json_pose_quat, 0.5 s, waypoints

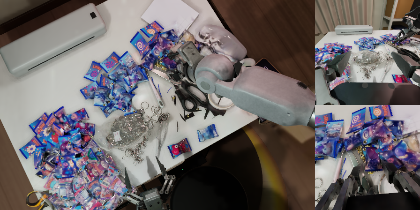R 774 -23 28, 46 11 -88, 22 -97 0, 45. L 541 213 146, 95 -15 -27, -15 -99 1, 88. Camera 450 210 1214, 20 -11 -98, -48 -88 0
{"right": {"position": [0.774, -0.023, 0.028], "rotation": [0.028, -0.963, -0.109, -0.243], "gripper": 0.045}, "left": {"position": [0.541, 0.213, 0.146], "rotation": [0.048, 0.794, -0.058, 0.603], "gripper": 0.088}}

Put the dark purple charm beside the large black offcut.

{"right": {"position": [0.774, -0.025, 0.017], "gripper": 0.037}}
